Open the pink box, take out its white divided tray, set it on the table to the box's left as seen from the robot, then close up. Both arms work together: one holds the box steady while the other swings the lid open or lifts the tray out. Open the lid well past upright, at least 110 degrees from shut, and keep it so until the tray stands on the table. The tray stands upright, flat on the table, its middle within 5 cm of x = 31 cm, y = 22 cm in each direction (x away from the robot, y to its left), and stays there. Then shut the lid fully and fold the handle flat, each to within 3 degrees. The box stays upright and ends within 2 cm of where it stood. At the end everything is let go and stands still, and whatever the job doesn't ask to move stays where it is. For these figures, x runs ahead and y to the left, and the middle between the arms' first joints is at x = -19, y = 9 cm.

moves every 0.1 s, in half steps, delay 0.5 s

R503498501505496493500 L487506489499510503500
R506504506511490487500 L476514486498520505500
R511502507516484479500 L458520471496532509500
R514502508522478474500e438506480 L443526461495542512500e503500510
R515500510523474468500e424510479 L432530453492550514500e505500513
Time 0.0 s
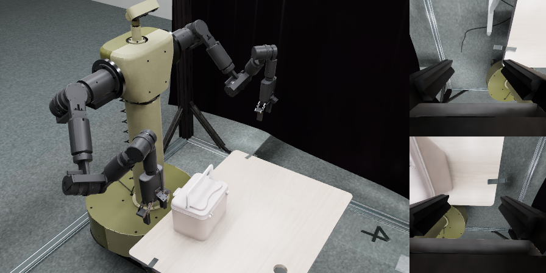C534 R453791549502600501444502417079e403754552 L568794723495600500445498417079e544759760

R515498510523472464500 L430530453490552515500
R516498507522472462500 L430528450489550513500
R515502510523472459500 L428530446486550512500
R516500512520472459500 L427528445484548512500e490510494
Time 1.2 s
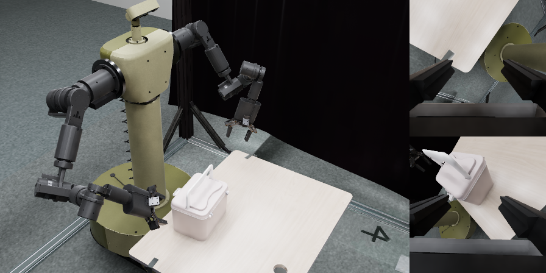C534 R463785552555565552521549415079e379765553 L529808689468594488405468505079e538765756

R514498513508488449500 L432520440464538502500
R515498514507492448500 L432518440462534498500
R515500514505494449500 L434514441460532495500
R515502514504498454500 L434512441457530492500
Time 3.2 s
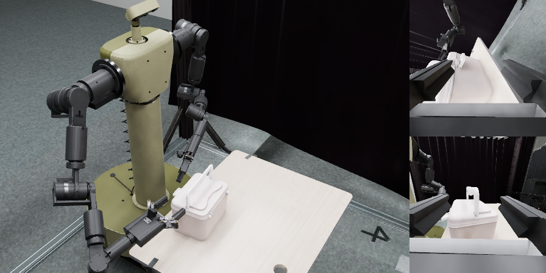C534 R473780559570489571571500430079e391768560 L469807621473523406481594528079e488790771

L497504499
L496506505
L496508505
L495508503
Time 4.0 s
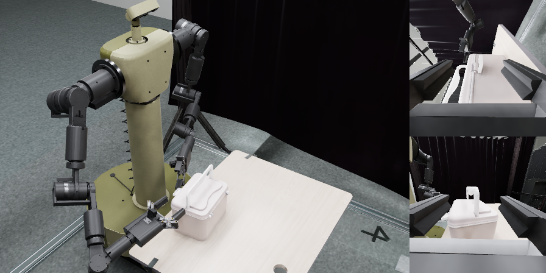C534 R473780559570489571571500430079e392769560 L468802612485499401499600499079e484790766

hold
R510504510506502494462 L496508477502500499460
R521510520514504488462 L496516452502500499460
R532502532511502491470 L505510440500500500469
R537494537505500497490 L516496436498500501489
R528494530502500499506 L515496450500500500506
R518496520500500500505 L509494467
R509498508 L506494485
R502500503 L502500496
hold
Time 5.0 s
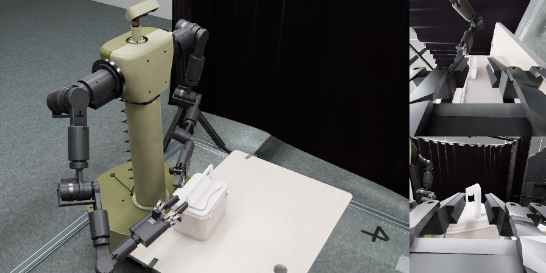C534 R479781565570480569570500429037e395770564 L468806601485500401500600500034e485789758

hold
hold
hold
R500500500500500500494 L500500500500500500494
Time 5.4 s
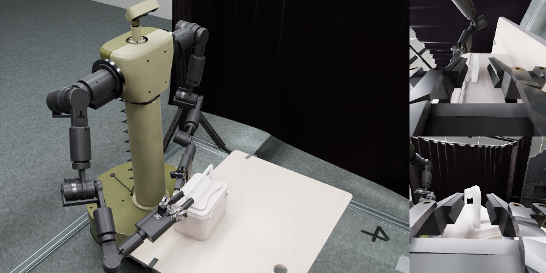C534 R481781567570480569570500429039e396773567 L469805597485500401501600500037e487787752

R502500499500500500494 L499498498500500500494
R502498499500500500488 L499500498500500500488
R501498502500500500488 L500500500500500500488
R501500502500500500488 L500500500500500500488
R500500500500500500488 L499500498500500500489
R500500500500500500488 L499500498500500500491
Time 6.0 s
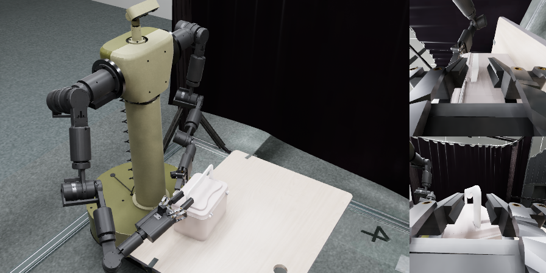C534 R481781567570480569570501429035e396773567 L469805597485500401501600500030e487787752

R501500502500500500490 L500500500500500500493
R506492499505498504492 L500500500500500500493
R510484494511496507495 L502500499498500501495
R519472489521494516495 L500500500498500501504
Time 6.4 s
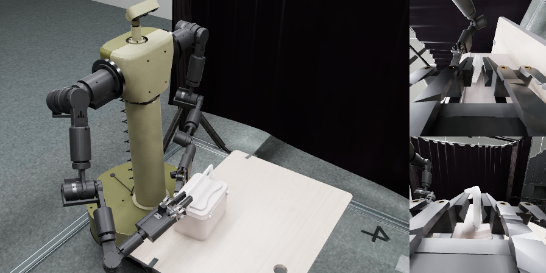C534 R482781567570480569570500429017e396773567 L469805597485500401501600500013e487787752

R530464483528492525504 Le489500501
R545462474536492535500 Le489500501
R557462470542492543500
R562470467545496543500
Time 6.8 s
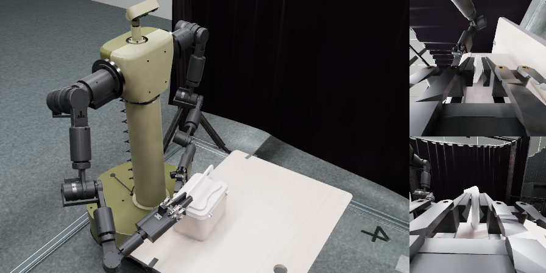C534 R483780566570480568570505429014e397772567 L469805597485499401501600499012e487787752

R565480465547498547500
R567496464547500547500
R566504463547502547504
R563514465546506550500 L500500500501500502504
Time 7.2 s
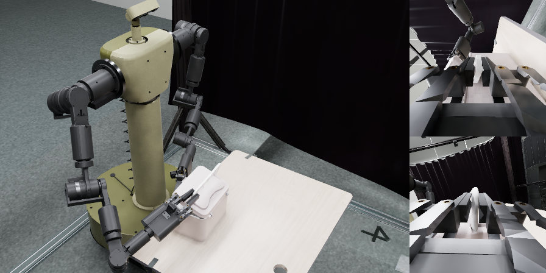C534 R491772562572480567568542440013e402767564 L469804597485499401501600499011e486787751

R562522467546508550500
R555534471545510551500
R551544471543512552500 L500502500500500500504
R545550474540514551500
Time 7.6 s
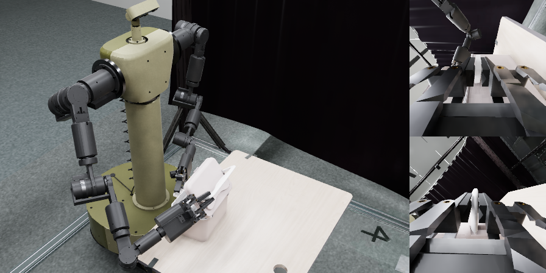C534 R505771554578483560545582464012e408762561 L469803596485498401501600498009e486787751

R541558479539514554504
R532562484538516555500
R526566485536518556500
R516568491533516555500
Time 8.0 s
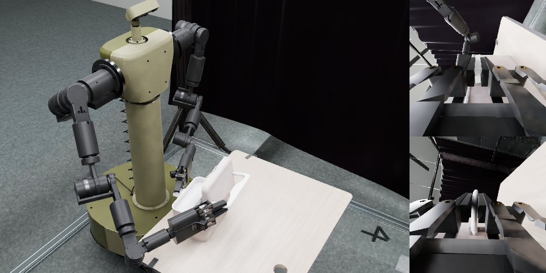C534 R517777548586496550506600497011e411762563 L469803596485498401501600498008e486787751

R509574495533516559500
R499574498530516561500 Le489500501
R492572502527516560500 Le488500502
R484568509525516561500
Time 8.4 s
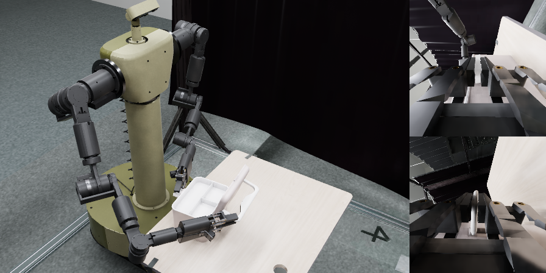C534 R525789543589518541468590530011e411763565 L469803596485498401501600498008e486787751

R479566512524514562500
R476552511518510552500
R476536511513506543500
R483524510510504529500
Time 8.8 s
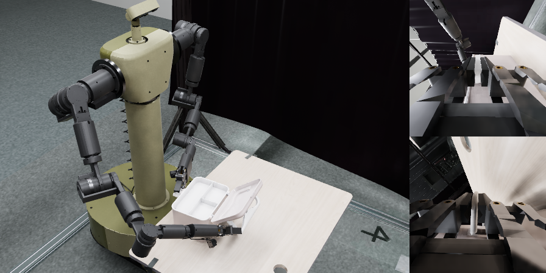C534 R526804542580546538440558556011e414760563 L469803596485498401501600498008e485787751

R492510507505502518500
R496506505502500508500
hold
hold
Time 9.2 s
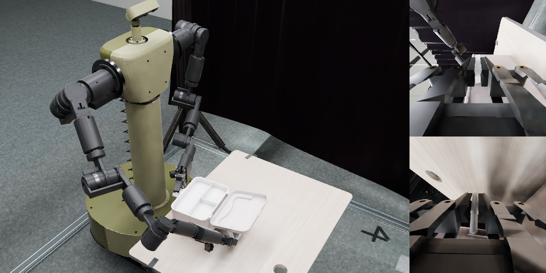C534 R521816544560569540431520569011e420750560 L468803596485498401501600498008e484787751

hold
R501500502500500500529 L502500499502500499514
R498500501500500500529 L502500499502500499511
R484482488500498500523 L500502500499500498508
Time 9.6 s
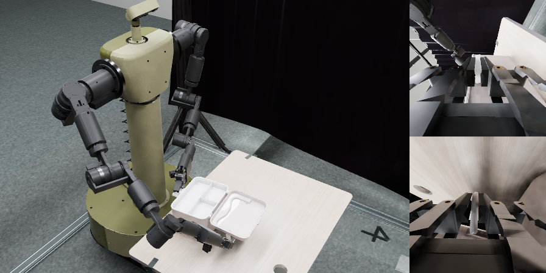C534 R520819545555573542430512570011e424744558 L468803596485498401500600498008e484787751

R471466473500498500506
R447448454496494500500 L502498499
R426436446493488499500 L505498497
R412432462490482503500 L505500497
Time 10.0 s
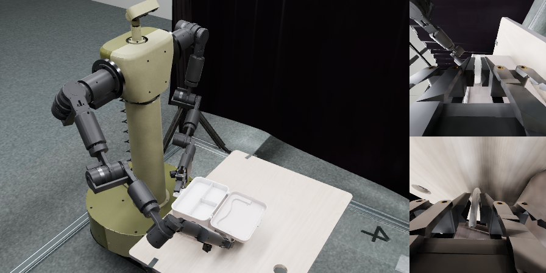C534 R519819546554572543429512570033e423744557 L469804596485500401499600500017e484787751

R407430486489478504500 L505500497
R417432533492480509500 L505500497
R435436576495484512500 L505500497
R453448604498486513500 L505498497
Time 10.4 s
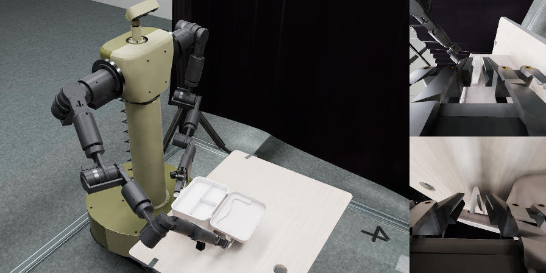C534 R509809539552573544425514565038e418745554 L469804596485499401500600499017e484787751

R466456615501490513500 L503498498
R480466619504492511500 L503500498
R487476620506496510500 L505500497
R495498593505498509500 L503500498
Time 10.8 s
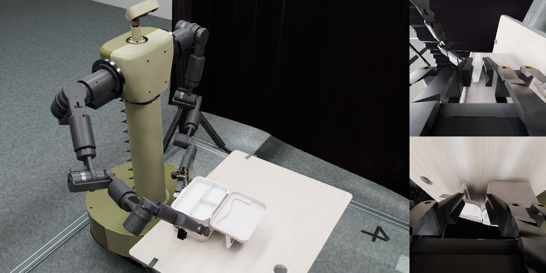C534 R492793544541579546416513553038e411748551 L471804596485499401500600499017e485787750

R501516566503498505500
R501512534
R500504509 Le491500500
Le491500500
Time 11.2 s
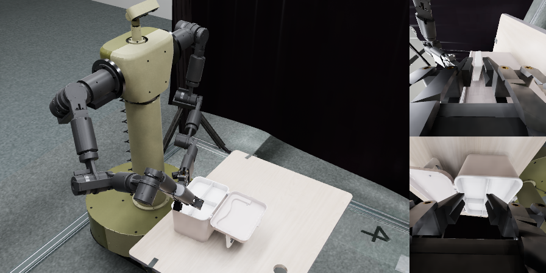C534 R487786569531581550413503549038e411754557 L471804595485499401500600499017e486787750

hold
hold
hold
hold
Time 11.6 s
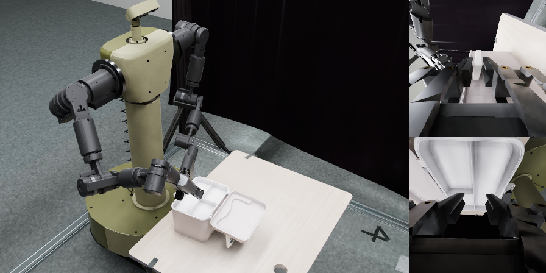C534 R486788578528581552412500547038e413758562 L472804595485499401500600500017e486787750

hold
hold
hold
R506522506500500500494 L502500499
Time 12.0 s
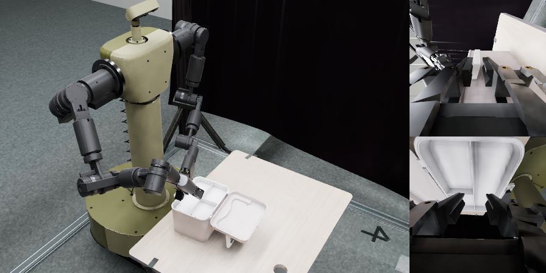C534 R486788578528581552412500547038e413758562 L472805596485500401500600500017e486787750

R511544512500500500494 L503500498
R511546512500500500490 L503500498
R510540510500500500495 L503500498
R507530508 L503500498
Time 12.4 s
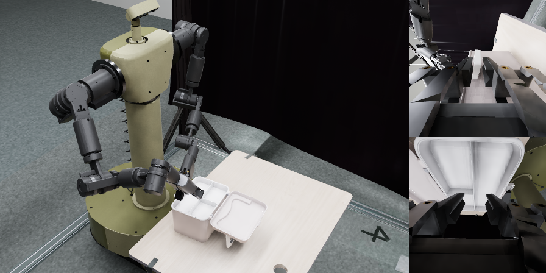C534 R486788578528581552412500547038e413759562 L472805595485500401500600499017e486787750

R506524506 L503500498
R505514504
hold
hold
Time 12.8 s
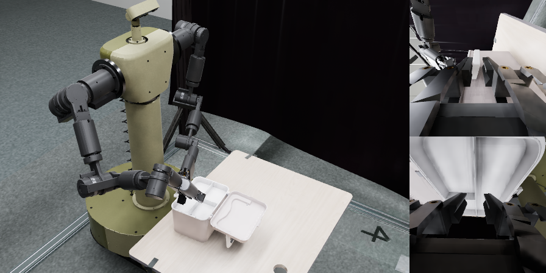C534 R489796579529581551412501548028e412761564 L472805595485500401500600500017e486787750

hold
R500500500500500500492
R500500500500500500492
R500500500500500500485 L502500499
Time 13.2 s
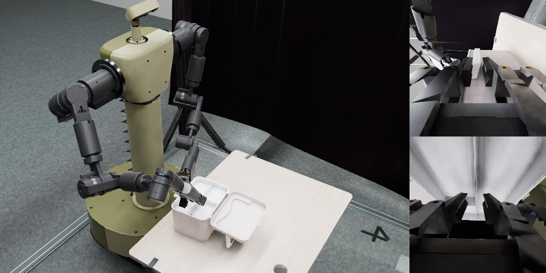C534 R490799580529581551412501548028e412763565 L473805595485500401500600500017e487786749

R500500500500500500488
R499500498500500500489
R499500498500500500493
R500494500 L503500498
R500486500
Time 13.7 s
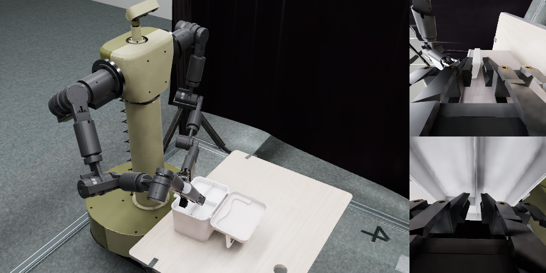C534 R490799580529581551412501548017e412763565 L473805595485500401501600500017e487786749

R502470499 L503500498
R502458499
R503444498 L503500498
R503436498
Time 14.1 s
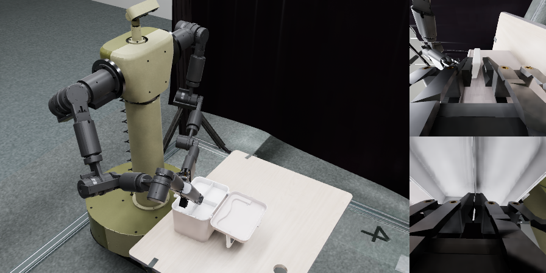C534 R490799580529581551412501548002e412762565 L473805595485500401501600500017e487786749

R503460498
R502492499
hold
hold
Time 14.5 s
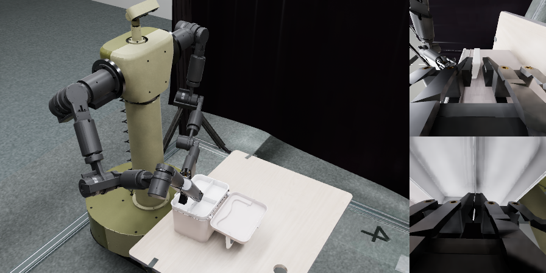C534 R490792580528581551412499548002e414760564 L473805595484500401501600500017e487786749

R503494521 L501500502500500500540
R507488542501502502498 L501500502500500500540
R533484566 L502498531499498503540
R556486583500502500498 L502496561500498504523
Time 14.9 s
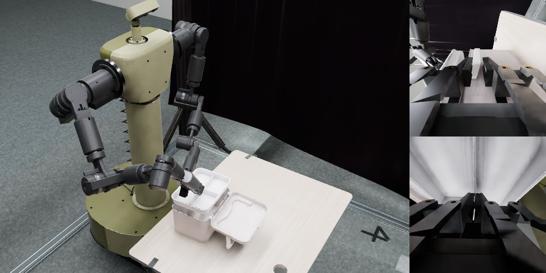C534 R490786580528581551412501548002e417757564 L473805594485500401501600500017e487786749

R568492592499504498498 L519492599499496510511
R576494597499504498498 L537492631497492515500
R579502595500504500498 L551490643496492514500
R579510591500506500498 L559486641496492509500
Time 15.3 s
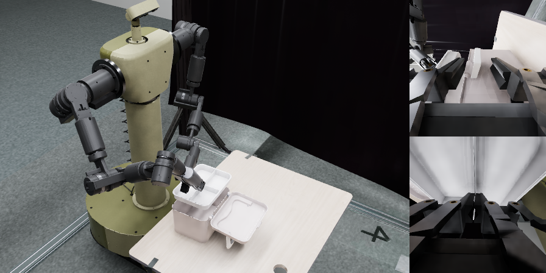C534 R493785588528581552413499549002e421757568 L474802596485498401499600498059e487787754

R580518593500506500498 L567480639497496502500e526478635
R581526590500506500498 L566478633497498495500
R580538586500508500498 L549482603497498490500
R577548583500508500498 L530490577
